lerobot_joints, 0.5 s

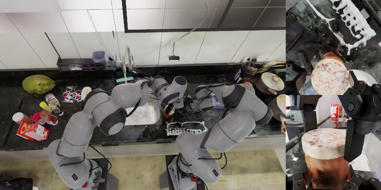R joints -59 41 31 -132 40 112 -158, 379 -259 42, -9 96 -28, 100 10 0, 72. L joints -48 36 -11 -92 8 127 68, 378 -272 107, -1 0 -100, -76 65 1, 85. Camera -146 -29 1158, 53 -4 -85, -5 -100 1
{"right_j1.pos": -58.6, "right_j2.pos": 41.0, "right_j3.pos": 30.5, "right_j4.pos": -131.6, "right_j5.pos": 39.8, "right_j6.pos": 112.0, "right_j7.pos": -157.6, "right_grip.pos": 81, "left_j1.pos": -48.1, "left_j2.pos": 36.4, "left_j3.pos": -10.8, "left_j4.pos": -91.9, "left_j5.pos": 8.1, "left_j6.pos": 127.3, "left_j7.pos": 68.2, "left_grip.pos": 96}

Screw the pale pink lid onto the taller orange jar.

{"right_j1.pos": -61.7, "right_j2.pos": 41.7, "right_j3.pos": 32.3, "right_j4.pos": -131.9, "right_j5.pos": 39.5, "right_j6.pos": 113.2, "right_j7.pos": -157.0, "right_grip.pos": 100, "left_j1.pos": -48.2, "left_j2.pos": 34.4, "left_j3.pos": -10.5, "left_j4.pos": -90.6, "left_j5.pos": 7.1, "left_j6.pos": 124.0, "left_j7.pos": 65.9, "left_grip.pos": 100}
